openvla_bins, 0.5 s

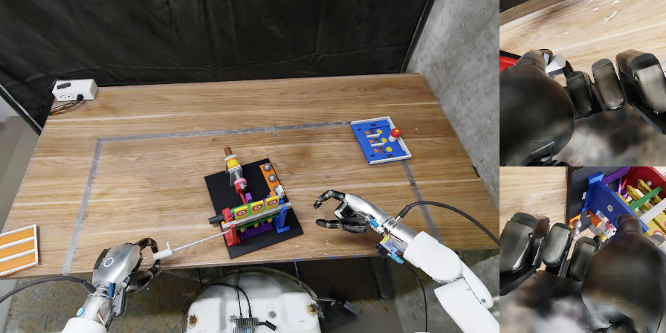R 179 124 823, -91 26 34, -5 73 -68, 36, tips -20 -142 240, -19 -188 241, 3 -143 142, 23 -147 143, 40 -148 124. L -235 229 809, 37 18 91, -39 -86 33, 14, tips -40 155 229, -41 178 229, -19 151 138, 1 153 133, 18 163 120. Camera 875, 0 -55 -83

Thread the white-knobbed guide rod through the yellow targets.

128 128 128 128 128 128 102 128 128 128 128 128 128 128 128 128 128 128 128 128 128 128 134 126 129 128 128 128 0 128 128 128 128 128 128 128 128 128 128 128 128 128 128 128
